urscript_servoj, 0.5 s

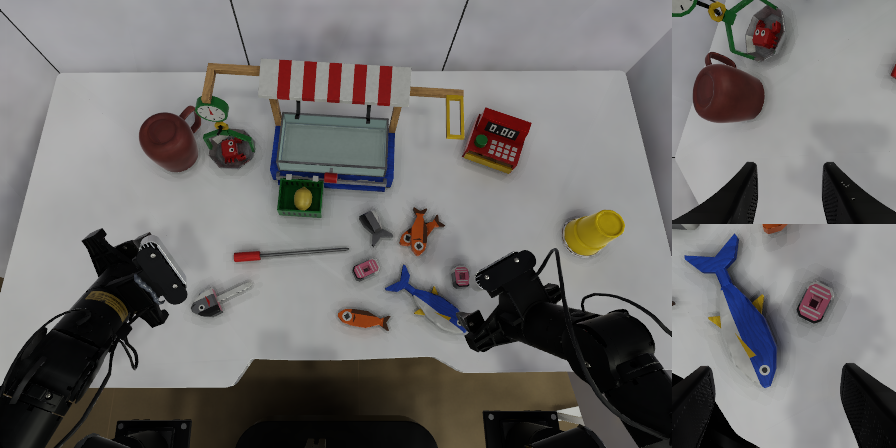R joints 16 60 -39 7 52 -14, 206 -222 112, 30 22 -93, 48 -88 -5, 71. L joints -18 57 -39 24 33 34, 284 260 164, 71 -4 -71, -66 -40 -64, 35. Camera 127 2 757, 31 -1 -95, -2 -100 0
servoj([0.2814, 1.0531, -0.6801, 0.1231, 0.9090, -0.2494]) # right
rq_move(74) # right
servoj([-0.3224, 0.9890, -0.6737, 0.4139, 0.5701, 0.5869]) # left
rq_move(166) # left

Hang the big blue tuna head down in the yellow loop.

servoj([0.4226, 1.2508, -0.7074, 0.0536, 0.9148, -0.3663]) # right
rq_move(77) # right
servoj([-0.2208, 0.8252, -0.6154, 0.1581, 0.6305, 0.5570]) # left
rq_move(167) # left
